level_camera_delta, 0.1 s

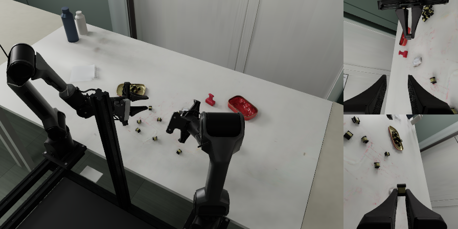R 41 809 768, -35 40 85, 35 -78 51, 13. L -101 771 794, 89 26 36, -11 92 -39, 34. Camera 925, 0 72 69, 100 0 0

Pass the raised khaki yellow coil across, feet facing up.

R480468536533479480493 L547488507517505495499
